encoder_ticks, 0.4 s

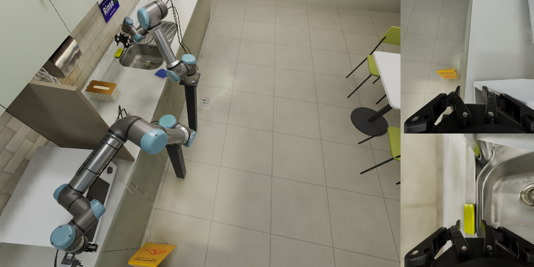R joints 59 -59 103 -162 -73 -118, 714 -497 82, 53 1 -85, -85 -1 -53, 58. L joints 158 -56 68 -115 -94 152, 180 1072 205, 15 19 -97, 98 8 17, 62. Camera -353 928 1293, 10 -47 -87, -98 -21 0
2714,1377,3220,205,1215,705,58,3851,1412,2821,739,978,3781,62

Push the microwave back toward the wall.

2714,1377,3220,205,1215,705,58,3848,1415,2816,741,979,3778,61
